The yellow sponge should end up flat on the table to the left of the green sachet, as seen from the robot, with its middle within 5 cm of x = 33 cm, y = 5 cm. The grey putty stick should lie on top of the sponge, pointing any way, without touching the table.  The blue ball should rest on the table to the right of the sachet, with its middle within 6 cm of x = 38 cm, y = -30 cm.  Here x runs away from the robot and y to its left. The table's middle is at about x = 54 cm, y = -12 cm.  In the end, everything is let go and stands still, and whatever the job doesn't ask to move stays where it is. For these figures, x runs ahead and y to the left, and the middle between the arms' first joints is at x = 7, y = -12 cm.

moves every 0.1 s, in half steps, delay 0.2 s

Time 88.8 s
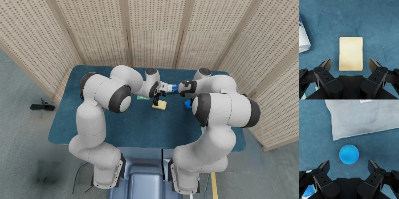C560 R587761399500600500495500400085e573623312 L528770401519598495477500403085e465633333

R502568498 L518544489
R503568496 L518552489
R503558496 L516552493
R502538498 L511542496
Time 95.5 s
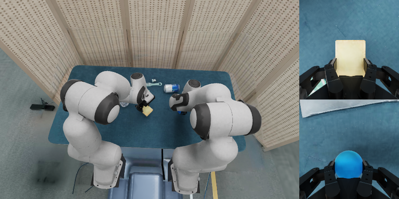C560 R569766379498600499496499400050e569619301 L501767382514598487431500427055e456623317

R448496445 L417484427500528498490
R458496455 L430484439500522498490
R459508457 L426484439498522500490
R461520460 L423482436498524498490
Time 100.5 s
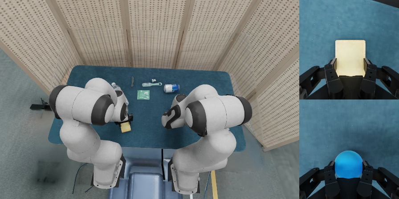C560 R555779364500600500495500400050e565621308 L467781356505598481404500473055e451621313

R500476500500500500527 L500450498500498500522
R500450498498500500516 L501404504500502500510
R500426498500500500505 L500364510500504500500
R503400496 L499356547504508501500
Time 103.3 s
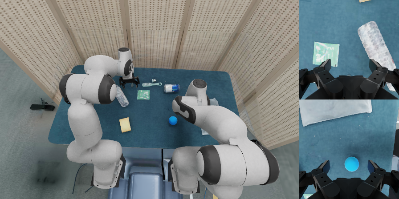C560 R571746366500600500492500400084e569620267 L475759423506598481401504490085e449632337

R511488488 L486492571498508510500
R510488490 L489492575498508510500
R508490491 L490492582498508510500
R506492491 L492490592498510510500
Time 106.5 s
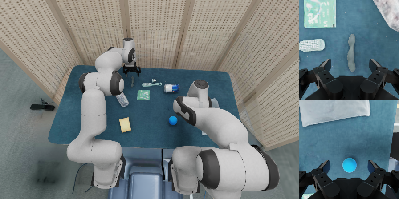C560 R572744364501600499495499400084e569620263 L476771458503598480400503502085e451662363

L495494495
L493494495
L493496495
L495494493
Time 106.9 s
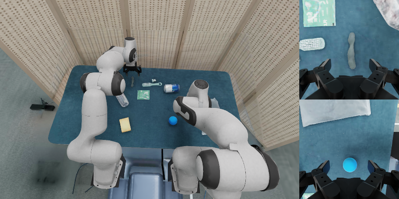C560 R572744364500600500495500400084e569620263 L476771459501598481400501503085e452662363

L495496493
L497496493
L497494493
L497494493
L497496493
L497496493
L497496493
L496512481497498504460
L494524470497498504460
L494532466498498502460
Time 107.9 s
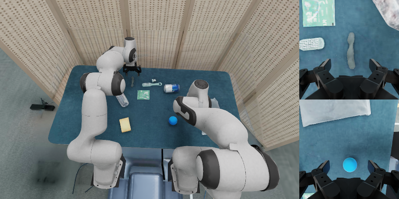C560 R572744364500600500495500400084e569620263 L476771459501598481400501503084e452662363

L496538471500496502471
L496536477502496502486
L495532483
L496526487
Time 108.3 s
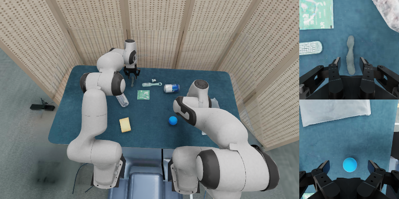C560 R572744364500600500495500400084e569620263 L475775456500598479400501503042e452662363

L498524489
L498522491
L498524491
L498522491
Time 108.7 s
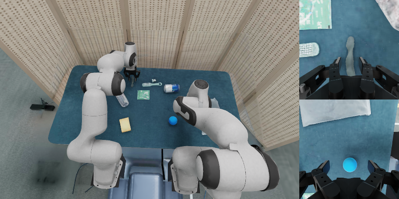C560 R572744364500600500495500400084e569620263 L475778455500598479400501503040e452662363

L498516491
L498510491
L498506491
L500504492
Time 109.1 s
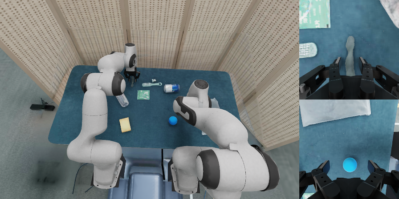C560 R572744364500600500495500400084e569620263 L475781455500598479400501503040e452664364

L500502492
L500502492
L498502491
L498502491
L498502491
L498502491
L498502491
L498502491
L498498491
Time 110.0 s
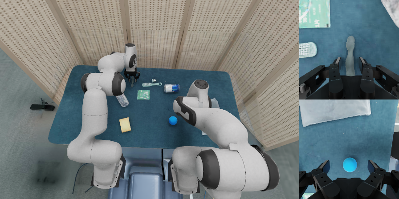C560 R572744364500600500495500400084e569620263 L475781455500598480400500503040e452664364

L499494494
L499492496
L499492496
L499492496
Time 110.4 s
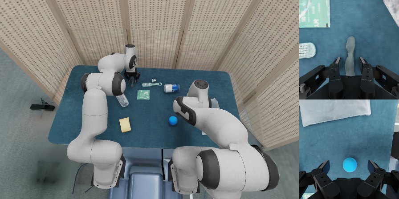C560 R572744364500600500495500400084e569620263 L475783454500598480400500502040e452663364

L499492496
L499492496
L499492496
L498494498
L498496498
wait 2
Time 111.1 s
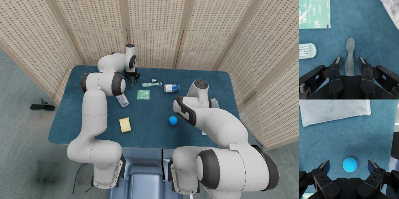C560 R572744364500600500495500400084e569620263 L475781454499598480400500502040e452662363

hold
hold
hold
L500502502500500500460
L500502502500500500460
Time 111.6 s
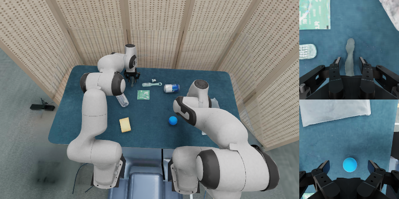C560 R572744364500600500495500400084e569620263 L475781454499598480400500502040e452662363

L502502502500500500461
L502502502500500500476
L502502502500500500487
L502502502500500500487
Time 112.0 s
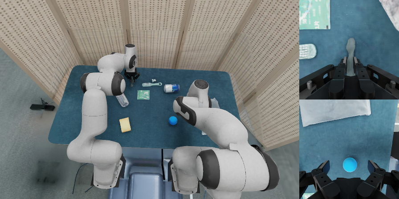C560 R572744364500600500495500400084e569620263 L475781454499598480400499502013e452662363

L502502502500500500487
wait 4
L502478502
L502452502
L500408498
L499368494
L498358457
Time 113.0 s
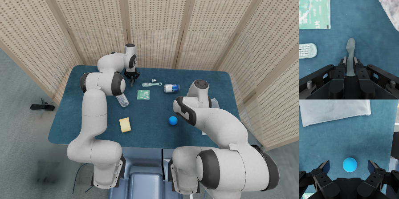C560 R572744364500600500495500400084e569620263 L475780454499598481400499502014e452662363

L497362422
L497406391
L495446371495500495490
L494476364493500495490
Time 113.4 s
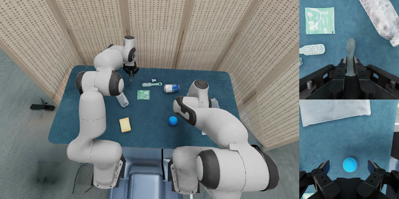C560 R572744364500600500495500400084e569620263 L474761453497598482400498502014e452651356

L498494398495498493490
L499498402498498491490
L501496402498496489490
L501492392498496489490
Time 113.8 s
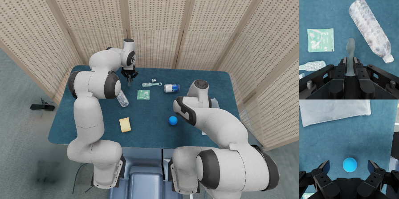C560 R572744364500600500495500400084e569620263 L472757437495598480400496504014e451639346

L503488413500498492490
L501484411500498492490
L502484407500498492490
L500486396500498492490
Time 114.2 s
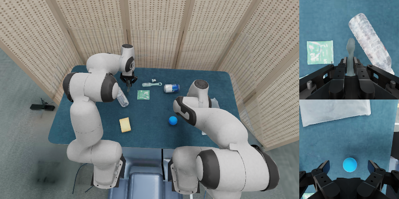C560 R572744364500600500495500400084e569620263 L471758426496598480400496503014e450634339

L500488416500498492490
L499486412502498492490
L500486408502498492490
L498486396502498492490
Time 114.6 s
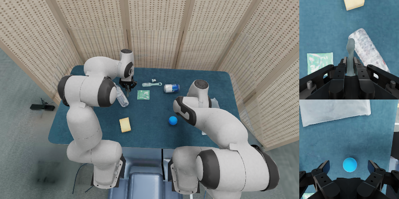C560 R572744364500600500495500400084e569620263 L471758414496598479400497503014e450628331

L500486416502498492490
L499486414502500492490
L497486410502500492490
L497488400502500492490
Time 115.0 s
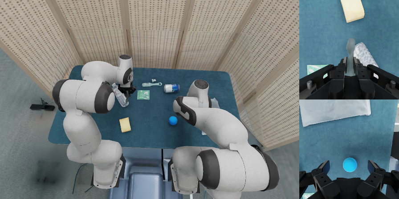C560 R572744364500600500495500400084e569620263 L470757403497598479400497502014e449624323

L497488420501502494490
L496486416501502494490
L497486414502502492490
L497488402502502492490
